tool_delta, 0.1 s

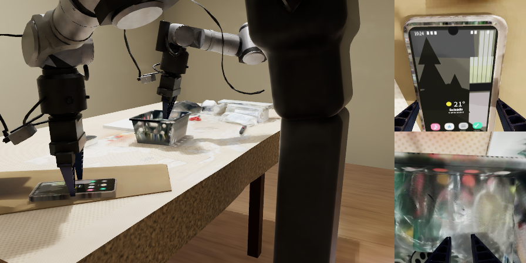R -111 223 1189, -25 97 6, 24 0 97, 23. L -258 273 694, 0 100 0, -16 0 99, 84. Camera 294, 0 22 97, 100 0 0

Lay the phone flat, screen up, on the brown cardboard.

R501500500500500500495 L500500500500500500480
